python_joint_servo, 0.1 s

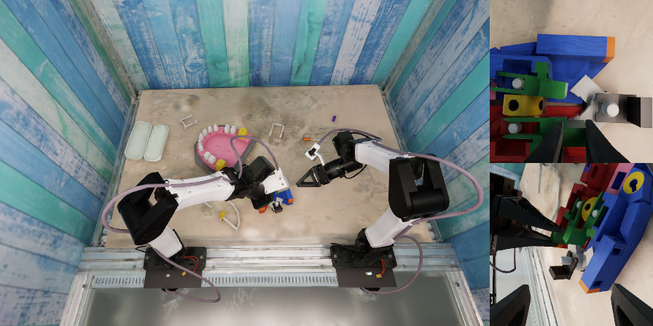R joints 9 94 51 -50 -60 -28, 224 -119 96, -17 85 -49, 49 -36 -79, 59. L joints -55 90 51 -21 8 15, 193 -10 62, 18 -48 -86, -95 -32 -2, 17. Camera -176 59 924, 50 1 -86, -1 -100 -2
right.servo_j([0.162, 1.646, 0.886, -0.867, -1.053, -0.493])
right.gripper.move(0.059)
left.servo_j([-0.967, 1.564, 0.883, -0.361, 0.138, 0.266])
left.gripper.move(0.017)

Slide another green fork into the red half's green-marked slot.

right.gripper.move(0.060)
left.servo_j([-0.943, 1.573, 0.891, -0.371, 0.159, 0.296])
left.gripper.move(0.002)
